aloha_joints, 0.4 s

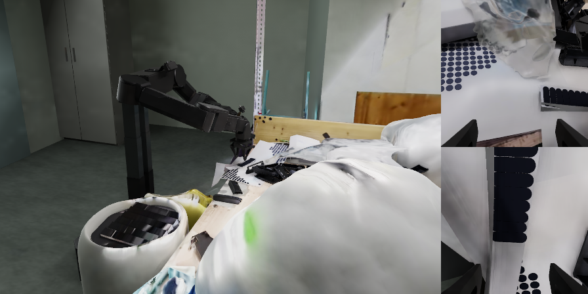R joints -76 4 104 -72 -82 -1 71, 444 65 58, -2 3 -100, 94 -35 -3, 51. L joints 9 -54 -31 120 48 22 -33, 416 248 134, 81 -30 -50, -34 -94 0, 59. Camera 984 -1733 795, -32 88 -34, 94 34 0
[0.150, -0.937, -0.544, 2.096, 0.845, 0.386, -0.576, 0.59, -1.320, 0.068, 1.812, -1.258, -1.437, -0.024, 1.232, 0.51]

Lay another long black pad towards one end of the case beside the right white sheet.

[0.150, -0.937, -0.544, 2.096, 0.845, 0.386, -0.576, 0.60, -1.299, 0.042, 1.849, -1.203, -1.444, -0.016, 1.207, 0.52]
